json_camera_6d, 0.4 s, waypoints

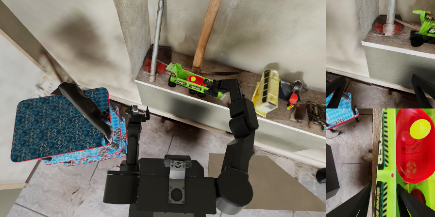R 299 -125 1192, -48 8 87, 34 -90 27, 41. L -150 -6 1089, 8 -73 68, 100 5 -5, 99. Camera 1170, 1 -37 -93
{"right": {"position": [0.299, -0.125, 1.192], "rotation": [-0.806, -0.427, -0.410, 0.341, -0.901, 0.268], "gripper": 0.041}, "left": {"position": [-0.150, -0.006, 1.089], "rotation": [-0.003, -0.684, -0.730, 0.997, 0.053, -0.054], "gripper": 0.099}}

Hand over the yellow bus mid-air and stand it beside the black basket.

{"right": {"position": [0.300, -0.125, 1.192], "rotation": [-0.806, -0.428, -0.409, 0.343, -0.901, 0.266], "gripper": 0.042}, "left": {"position": [-0.150, -0.006, 1.088], "rotation": [-0.003, -0.684, -0.729, 0.997, 0.053, -0.054], "gripper": 0.099}}
